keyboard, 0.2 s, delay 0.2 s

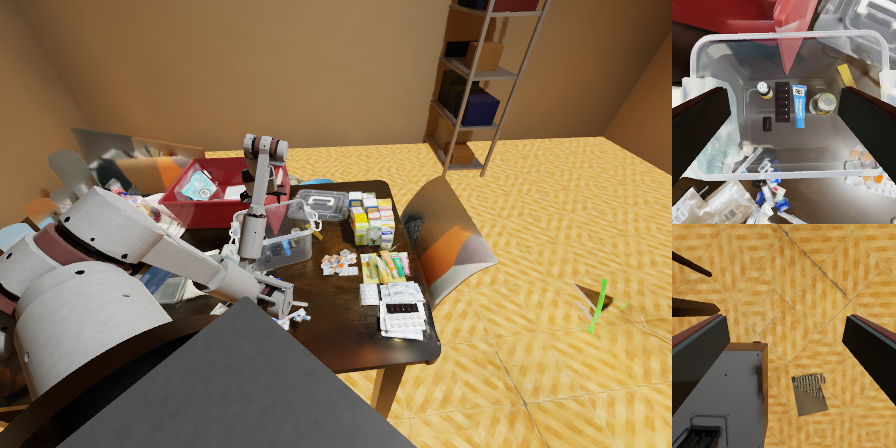R 555 641 -13, 15 96 23, 77 3 -63, 78. L -246 560 734, -14 88 45, 96 0 29, 76. Base. Head 40 41. Camera 806, -1 67 75, 100 2 0

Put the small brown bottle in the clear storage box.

esc
